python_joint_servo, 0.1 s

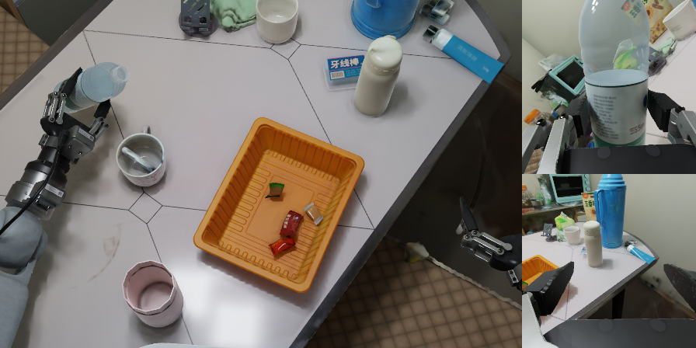R joints -100 61 72 133 41 -30 -25, 423 -330 228, 93 26 -26, 27 -96 0, 100. L joints 66 -54 -25 -93 6 -11 4, 613 307 116, 97 -24 -1, -19 -72 -67, 57. Camera 46 -29 1132, 38 3 -92, 9 -100 0
right.servo_j([-1.751, 1.073, 1.261, 2.321, 0.716, -0.525, -0.433])
right.gripper.move(0.100)
left.servo_j([1.155, -0.934, -0.441, -1.631, 0.106, -0.197, 0.064])
left.gripper.move(0.057)

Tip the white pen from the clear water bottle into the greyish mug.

left.servo_j([1.104, -1.002, -0.476, -1.579, -0.170, -0.169, 0.181])
left.gripper.move(0.040)
